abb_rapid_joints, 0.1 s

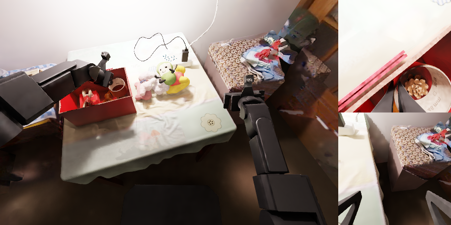R joints -6 9 0 -87 0 0 35, 609 -272 110, 84 -9 -53, -1 -99 16, 99. L joints 48 -34 -64 50 61 -6 -42, 694 303 77, 42 -16 -89, -34 -94 0, 6. Torso joints 34. Base. Camera 217 24 621, 50 0 -86, 1 -100 1
T_ROB_R: MoveAbsJ [-5.8,8.7,0.2,-86.6,0.5,0.2,34.9], vmax, fine, tool0;
T_ROB_R: g_MoveTo 99.3;
T_ROB_L: MoveAbsJ [48.2,-34.1,-64.2,50.1,61.2,-6.4,-41.7], vmax, fine, tool0;
T_ROB_L: g_MoveTo 6.0;
Set_torso [34.4];
Set_base [0.0,0.0,0.0];

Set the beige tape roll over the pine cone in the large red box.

T_ROB_L: MoveAbsJ [48.2,-33.4,-64.5,48.6,61.0,-7.2,-41.3], vmax, fine, tool0;
T_ROB_L: g_MoveTo 0.0;
